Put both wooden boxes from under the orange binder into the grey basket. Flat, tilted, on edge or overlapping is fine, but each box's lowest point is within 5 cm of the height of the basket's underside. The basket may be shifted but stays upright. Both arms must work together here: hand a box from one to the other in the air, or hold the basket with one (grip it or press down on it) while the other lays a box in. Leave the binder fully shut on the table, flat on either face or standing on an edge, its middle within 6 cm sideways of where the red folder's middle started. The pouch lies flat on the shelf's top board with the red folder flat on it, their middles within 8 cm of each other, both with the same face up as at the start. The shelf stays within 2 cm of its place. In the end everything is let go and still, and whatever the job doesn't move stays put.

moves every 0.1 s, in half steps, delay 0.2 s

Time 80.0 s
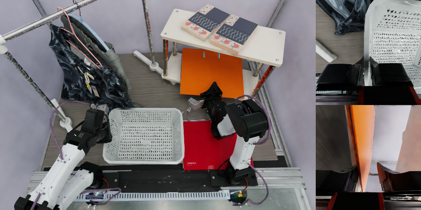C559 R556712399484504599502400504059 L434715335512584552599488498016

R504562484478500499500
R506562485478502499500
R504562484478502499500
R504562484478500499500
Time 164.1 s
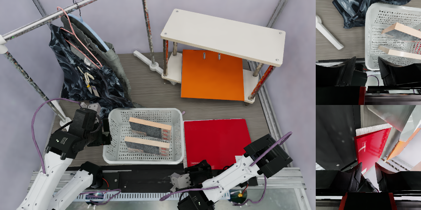C559 R537726302497568573492427568043 L433696325511584553599488498072

R497498496508506507500
R496502498507502504500
R498504499508500502500
R500506500508500502500
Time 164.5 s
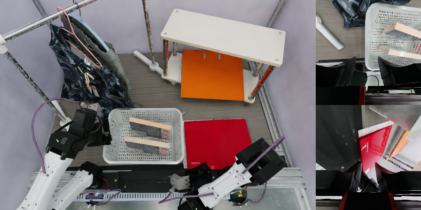C559 R536728301498567575497425566043 L433696325511584553599488498072

R504506502508500502500
R506506506507500499500
R508502507507500499500
R511496508508500498500
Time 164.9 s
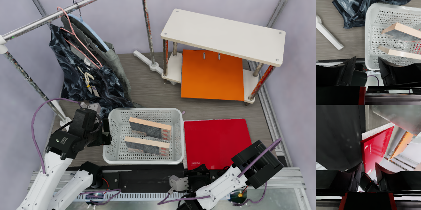C559 R535731299497567574498426567043 L433696325511584553599488498072

R511492508509500496500
R513490509509500496500
R513490509509500496500
R513488509509498496500
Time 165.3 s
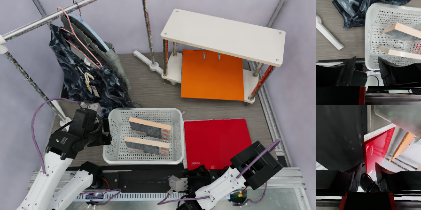C559 R534732299497567574499426567043 L433696325511584553599488498072

R515488510509498496500
R515488510509498496500
R515488510509498496500
R513486509509500496500
R513486509509500496500
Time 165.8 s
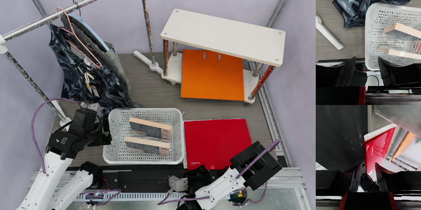C559 R534732299497567574499426567043 L433696325511584553599488498072

R513486509509500496500
R513486509509498496500
R513486509509498496500
R512492525510498494500
R513498539510500494500
R512498550510500494500
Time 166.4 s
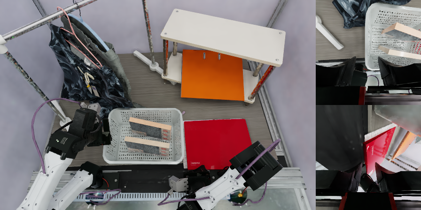C559 R535732299496567574500426567043 L433696325511584553599488498072

R504496552508498498500
R496492550507492499500
R491488550508490502500
R494496536507490499500
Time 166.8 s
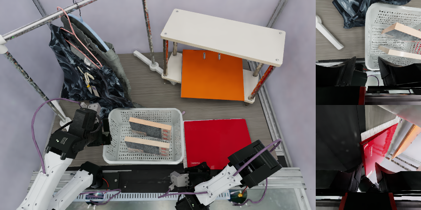C559 R537735304501567574500426567043 L433696325511584553599488498072

R497504523504492497500
R501512510503494495500
R504516505500496496500
R504516502
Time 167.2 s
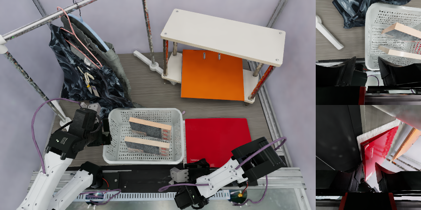C559 R537736307500568573499427568043 L433696325511584553599488498072

R504514500
R504512497
R504514502
R503518504
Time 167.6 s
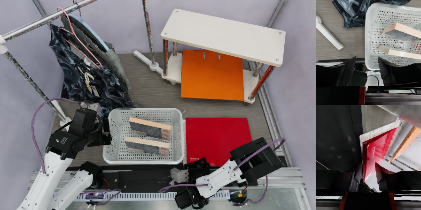C559 R538736308500567574497426567043 L433696325511584553599488498072

R502520508
R501522507493502501500
R500522509493502501505
R498522508493502501505
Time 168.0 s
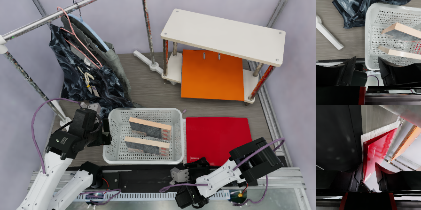C559 R538737309500566575496425566043 L433696325511584553599488498072

R496522507494500503500
R495524504493500505500
R496522500493500505500
R496520495491502504500
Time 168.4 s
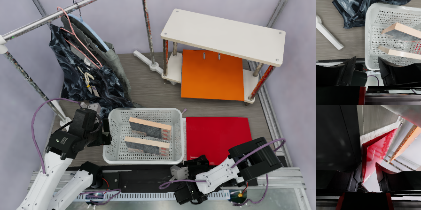C559 R538738312501565576495424565046 L433696325511584553599488498072

R495518493491502504500
R496518491491502504500
R496518491491502504500
R496518491491502504500
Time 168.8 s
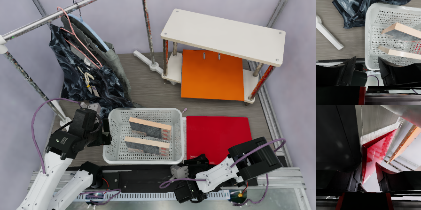C559 R538738313501565576494424565046 L433696325511584553599488498072

R496518491490502506500
R496518491490502506500
R497518489490502506500
R497518489490504506500
R497518489490504506500
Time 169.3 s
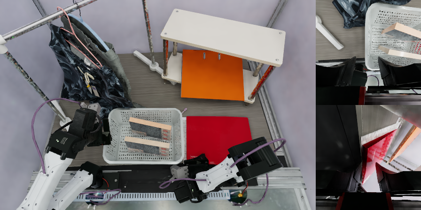C559 R538738313500565576494424565046 L433696325511584553599488498072

R497518489490504506500
R497518489490504506500
R497518489490504506500
R497518489490504506500
R496520491490504506500
R496520491490504506500
R495522493490502506500
R497522494490502506500
R496524491490502506495
R498526487490504506495
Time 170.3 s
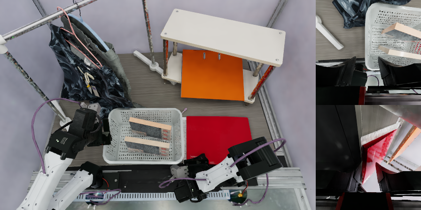C559 R538738314500565576494424565046 L433696325511584553599488498072

R496526486490504506491
R499526486491504504495
R498522487493504505492
R498518492494504506500
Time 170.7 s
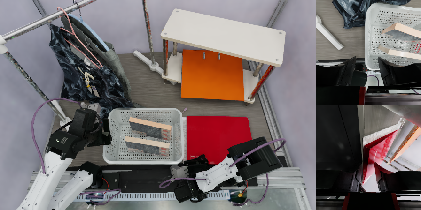C559 R538739313501566575494425566038 L433696325511584553599488498072

R496516491496504507491
R496516491496504507492
R495512493499502506482
R494508494499502506482
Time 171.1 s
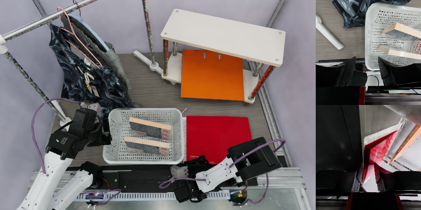C559 R538739313501566575494425566036 L433696325511584553599488498072

R494508494499502506464
R494508494498502508465
R494508494498502508465
R494508494499502506490
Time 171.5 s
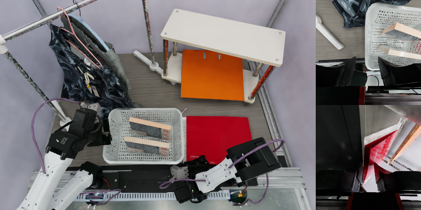C559 R538739313500565576494424565035 L433696325511584553599488498072

R494508494499502506490
R494508494498502508490
R494508494496502507490
R494508494497502505490
R494508494497502505490
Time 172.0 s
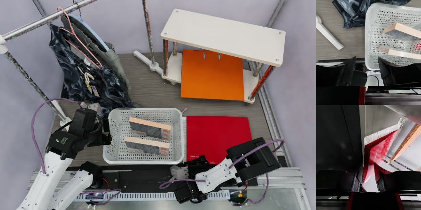C559 R538739313500565576494424565035 L433696325511584553599488498072

R494508494497502505490
R494508494496502507490
R494508494496502507490
R494508494497502505490
R494508494497502505490
R494508494497502505490
R494508494497502505490
R494508494497502505490
R494508494497502505490
R494508494497502505490
R494508494497502505490
R496498495502502508490
R497488496507500508490
R496478498513500509490
R500470500517500507490
R501464503523500503490
R502456505527500501490
R502448508531500501468
